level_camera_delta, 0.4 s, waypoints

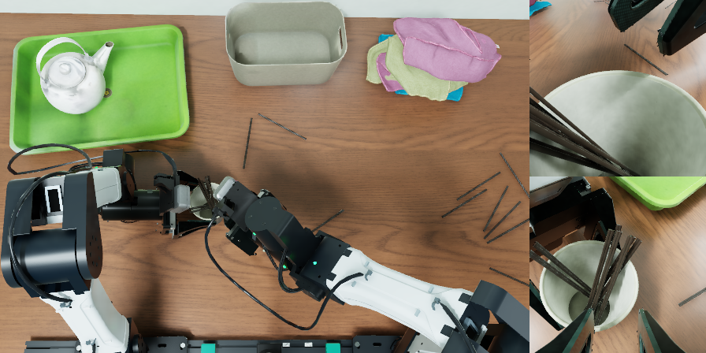R -36 781 218, -59 57 57, 61 -14 78, 24. L -81 840 230, 97 23 7, 7 0 -100, 66. Camera 904, 3 94 33, 100 -3 0

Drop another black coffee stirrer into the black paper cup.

R533483488498465475501 L500500500500500500499
